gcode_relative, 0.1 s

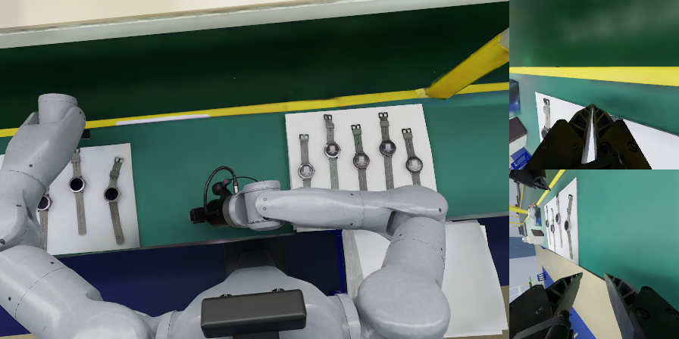R 190 140 100, -3 69 -72, 3 -72 -69, 33. L 447 528 33, 5 49 -87, 3 -87 -49, 0. Camera 159 -9 990, 16 -2 -99, -10 -100 0

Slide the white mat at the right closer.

T1 G91 G1 X0.0 Y0.0 Z0.0 A0.0 B0.0 C0.0 S34.0
T2 G91 G1 X-1.4 Y-0.6 Z-5.1 A-0.2 B0.0 C0.1 S0.0
